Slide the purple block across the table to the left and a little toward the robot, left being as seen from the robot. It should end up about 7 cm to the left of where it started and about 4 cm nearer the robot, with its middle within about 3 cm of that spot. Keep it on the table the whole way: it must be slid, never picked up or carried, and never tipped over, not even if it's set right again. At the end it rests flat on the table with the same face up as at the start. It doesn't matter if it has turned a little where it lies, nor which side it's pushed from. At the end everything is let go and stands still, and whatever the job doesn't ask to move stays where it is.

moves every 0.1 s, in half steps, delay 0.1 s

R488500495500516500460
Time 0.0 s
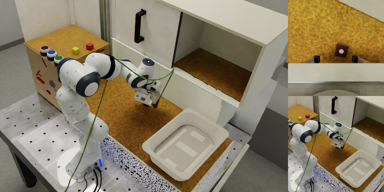C541 R519779571500599515594505468080e440681486

R477498489498530500460
R464498486498544500463
R456496480498552499482
R451490475499554496494
R451486468501556494500
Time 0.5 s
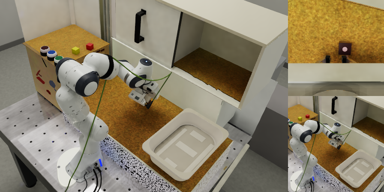C541 R515780571500599512586507449028e438681486

R464486470501540494500
R466486469501536494500
R470488470501534494500
R473488472501536494500
R478490476501526494500
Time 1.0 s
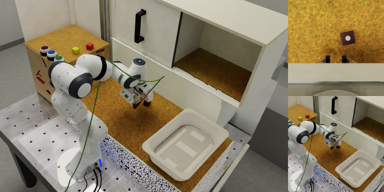C541 R509780569503599511572506430028e432682483

R480488478501524494500
R480490478501524494500
R478490478499526494500
R476490477499528494500
R480490478499522494500
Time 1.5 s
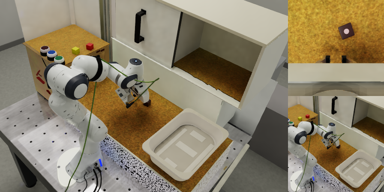C541 R505779567505599510559505419028e428683481

R485488479501516496500
R491488481501510496500
R494490483501506496500
R494490485501506496500
R492490485501506496500
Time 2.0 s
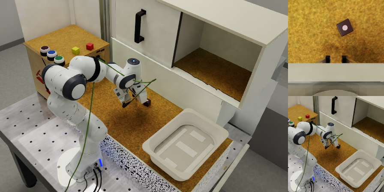C541 R504779567506599509554504416028e425684480

R493490487
R493492489
R496496493
R499498496
hold
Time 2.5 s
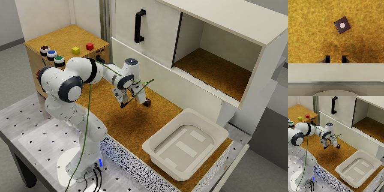C541 R503778565509599510552504415028e422685478

hold
R503502503
R503502503
R503502503
R503502503
R503502503
R503502503
R503502503
R522504507497504503500
R540506511497510505500
R568508517496520507500
R590512524496526507500
R595514527494526510500
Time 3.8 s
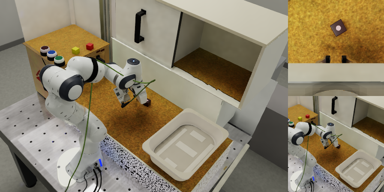C541 R507778564509599508547504412028e425684481

R602518529494528510500
R604520533494528510500
R604518531496528509500
R602522531496528509500
R599526528494530510500
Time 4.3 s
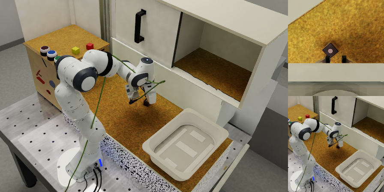C541 R524780568506600504530503405028e438681494

R577544523494528510500
R556558519496526509500
R530572515496524507500
R515576513497522505500
R487558515499516502500
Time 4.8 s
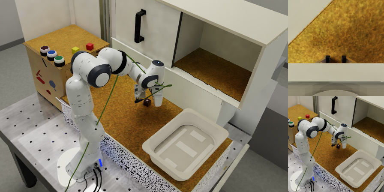C541 R534788570500600500513500401028e451682503

R463538519500510500500
R442518522
R426506524
R418500520
R417494514
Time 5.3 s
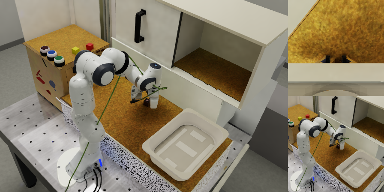C541 R528795574498600498507498400028e454682506

R435490503505500495500
R440492500505500497500
R444492499505500497500
R447494500505502497500
R451494503506502499500
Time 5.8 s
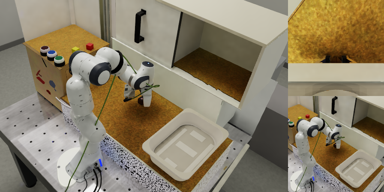C541 R519795576499600497508497400028e449682504

R457494502506502499500
R461494501508502498500
R463494501508502498500
R463494501508502498500
R461492501508504498500
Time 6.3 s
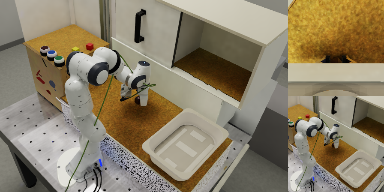C541 R514795577500600497509497400028e447681503

R464492503508504498500
R469492501508504500500
R475492500508502500500
R481494496506502501500
R483494496506502501500
